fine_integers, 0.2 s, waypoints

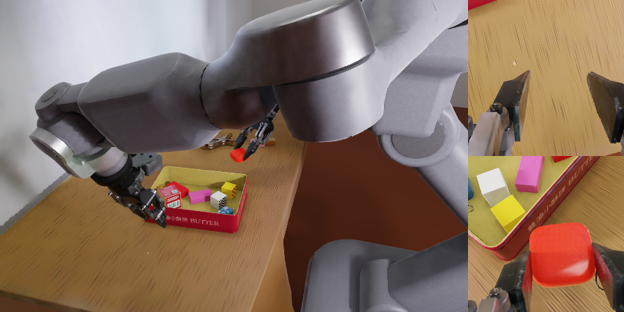R 366 -42 85, 41 48 -77, 76 -65 0, 46. L 436 342 137, -11 -41 -91, -97 26 0, 45. Camera 121 877 643, 24 -83 -51, -96 -28 0
36572,-4153,8514,-24694,-11374,-8835,4622,43617,34197,13721,16850,-21978,3773,4487

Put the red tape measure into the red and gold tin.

39009,3019,8844,-24538,-11408,-8993,3252,43601,34199,13700,16850,-21977,3769,4458
